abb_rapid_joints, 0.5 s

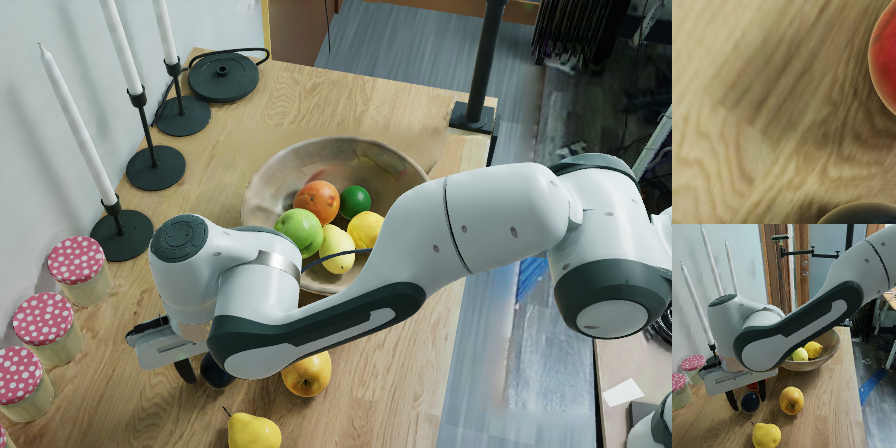R joints 1 35 4 -82 -4 117 111, 716 50 40, -1 0 -100, -87 -50 0, 72. Camera 455 521 1087, 10 -59 -80, -99 -16 0
MoveAbsJ [0.8,35.1,4.4,-81.6,-4.2,117.2,111.3], vmax, fine, tool0;
g_MoveTo 72.2;

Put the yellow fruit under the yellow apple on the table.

MoveAbsJ [-2.0,25.1,4.9,-83.5,-3.5,109.3,100.6], vmax, fine, tool0;
g_MoveTo 78.8;
